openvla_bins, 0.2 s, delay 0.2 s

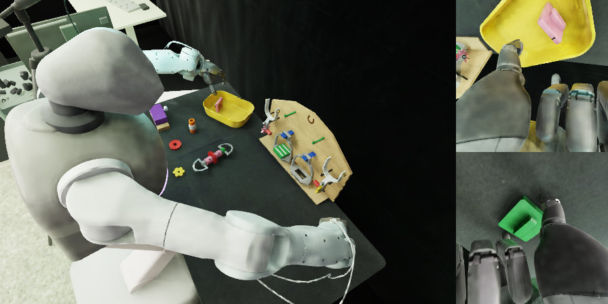R 343 315 915, 20 72 66, -59 63 -51, 78, tips -61 -52 201, -59 -145 201, -27 -79 96, -7 -82 91, 12 -87 82. L -52 -310 1273, 18 69 70, 42 -70 58, 73, tips -60 54 197, -60 141 197, -26 79 97, -7 82 92, 11 86 82. Camera 926, 0 -63 -78

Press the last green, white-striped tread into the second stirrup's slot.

128 129 128 128 128 128 99 132 119 128 132 136 129 128 128 128 128 128 128 128 128 128 128 128 128 128 128 128 200 128 128 128 128 128 128 128 128 128 128 128 128 128 128 128
